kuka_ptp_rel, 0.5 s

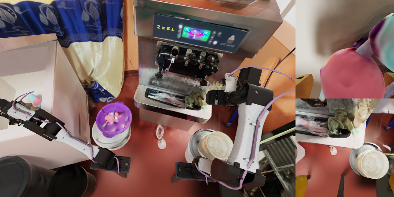R joints -13 76 97 -82 -5 -11, 272 -277 314, 49 -1 -87, -1 -100 1, 94. L joints 71 153 137 -51 -3 55, 187 799 9, 8 38 -92, 30 -89 -34, 85. Camera -118 39 890, 53 3 -85, 9 -100 2

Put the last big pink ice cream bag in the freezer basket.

L: PTP_REL {A1 -0.31, A2 -13.94, A3 -8.30, A4 -4.11, A5 -0.15, A6 -0.25}
L: GRIP(85.6)
